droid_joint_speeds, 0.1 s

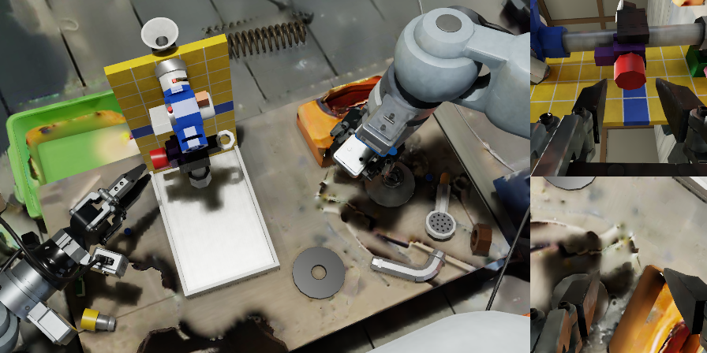R joints -4 22 -40 112 -6 -11 -74, 395 -232 122, 7 20 -98, 86 48 16, 55. L joints 32 -32 38 -89 51 -23 -35, 479 60 170, 44 -90 2, 5 0 -100, 40. Camera 100 30 984, 35 -15 -92, -39 -92 0

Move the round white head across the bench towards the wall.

[0.08, -0.02, -0.29, 0.18, -0.57, 0.08, -0.15, 0.47, 0.00, 0.00, 0.00, 0.00, 0.00, 0.00, 0.00, 0.60]
